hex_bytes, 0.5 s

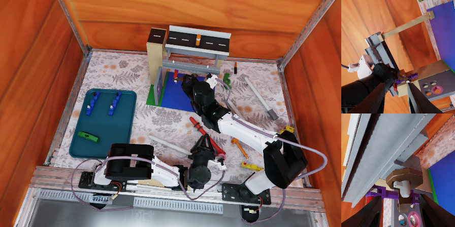R 87 704 536, -25 27 93, 53 84 -11, 41. L 149 778 303, 24 2 97, -39 92 8, 26. Camera 940, 1 88 47, 100 -2 0

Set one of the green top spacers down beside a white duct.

82AA5D6356D16876883B2800800800800800800B44
